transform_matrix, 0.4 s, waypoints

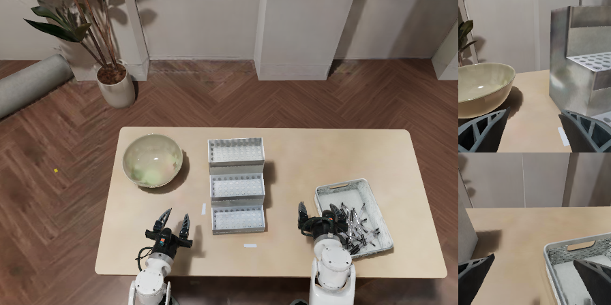R 540 -254 166, 88 2 -47, 1 -100 -1, 85. L 486 196 138, 95 -16 -25, -18 -98 -4, 50. Camera 68 8 1300, 50 2 -87, 6 -100 0
right matrix: 0.467 0.011 0.884 0.540 -0.005 -1.000 0.015 -0.254 0.884 -0.011 -0.466 0.166; gripper: 0.085
left matrix: 0.243 -0.176 0.954 0.486 -0.079 -0.984 -0.161 0.196 0.967 -0.036 -0.253 0.138; gripper: 0.050

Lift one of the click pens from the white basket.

right matrix: 0.759 0.047 0.649 0.531 0.078 -0.997 -0.019 -0.355 0.646 0.065 -0.760 0.163
left matrix: 0.293 -0.374 0.880 0.509 -0.148 -0.927 -0.345 0.118 0.945 -0.029 -0.327 0.230
